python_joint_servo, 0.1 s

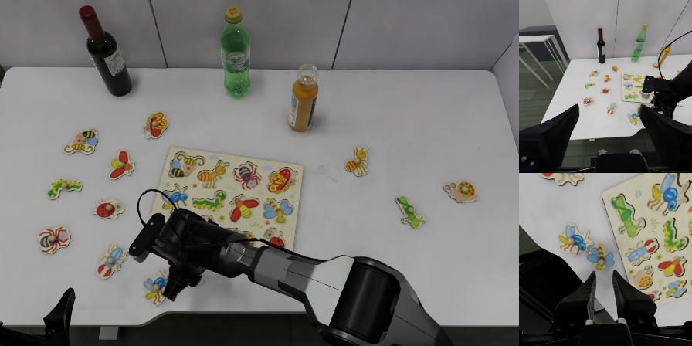R joints 66 130 -101 -1 64 4, 196 112 57, 3 6 -100, 88 -47 0, 27. L joints -7 0 -28 4 63 -2, 109 307 238, 84 -2 -54, -3 -100 -2, 99. Camera 9 -3 847, 44 0 -90, 1 -100 1
right.servo_j([1.147, 2.267, -1.755, -0.022, 1.116, 0.065])
right.gripper.move(0.027)
left.servo_j([-0.123, -0.001, -0.483, 0.062, 1.104, -0.032])
left.gripper.move(0.099)

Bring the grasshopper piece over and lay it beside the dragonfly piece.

right.servo_j([1.073, 2.153, -1.596, -0.022, 1.088, 0.098])
